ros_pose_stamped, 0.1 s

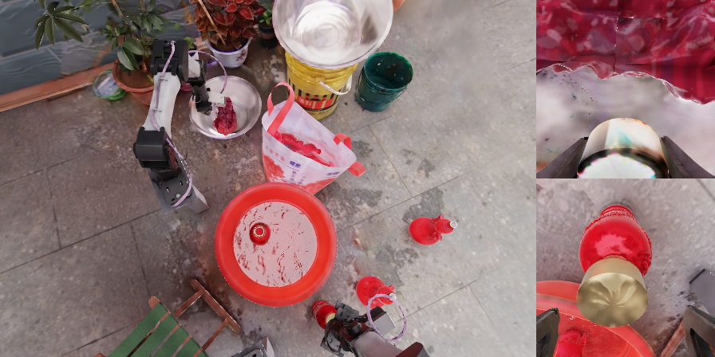R 241 -301 253, -3 1 -100, -81 -59 2, 79. L 203 696 88, -1 -1 -100, -36 -93 2, 44. Camera 137 -59 1167, 14 28 -95, 89 -46 0
right_pose: {position: {x: 0.2410, y: -0.3010, z: 0.2526}, orientation: {x: 0.891, y: -0.454, z: -0.017, w: 0.004}}
right_gripper: {position: 0.0788}
left_pose: {position: {x: 0.2033, y: 0.6960, z: 0.0882}, orientation: {x: 0.983, y: -0.185, z: -0.002, w: 0.007}}
left_gripper: {position: 0.0443}

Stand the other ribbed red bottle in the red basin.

right_pose: {position: {x: 0.2477, y: -0.3009, z: 0.2377}, orientation: {x: 0.889, y: -0.458, z: -0.004, w: -0.001}}
right_gripper: {position: 0.0783}
left_pose: {position: {x: 0.2015, y: 0.6946, z: 0.0658}, orientation: {x: 0.983, y: -0.185, z: -0.002, w: 0.005}}
left_gripper: {position: 0.0000}
